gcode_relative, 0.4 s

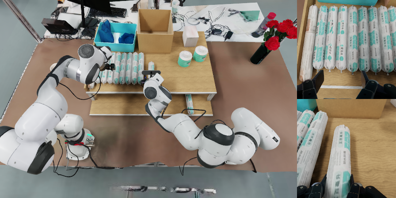R 408 29 193, 72 -1 -70, 1 -100 2, 41. L 369 319 357, 40 1 -91, 2 -100 -1, 71. Camera -279 26 1223, 45 2 -89, 2 -100 -1

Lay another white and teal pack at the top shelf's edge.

T1 G91 G1 X3.6 Y2.3 Z-8.9 A-0.1 B1.5 C0.0 S1.1
T2 G91 G1 X0.0 Y0.0 Z0.0 A0.0 B0.0 C0.0 S70.0
